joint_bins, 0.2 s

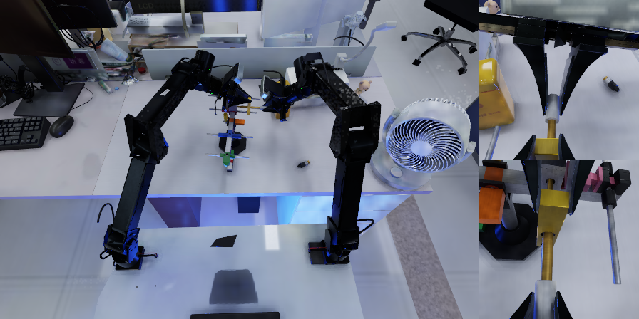R joints 7 118 104 -52 -43 -71, 459 -125 152, 17 70 -69, 99 -11 13, 14. L joints -23 145 146 -55 60 52, 466 -63 189, -10 -91 -40, -99 11 2, 16. Camera -195 -25 835, 54 0 -84, -3 -100 -1

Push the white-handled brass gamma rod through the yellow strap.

130 129 129 129 129 130 0 128 128 128 128 129 129 0
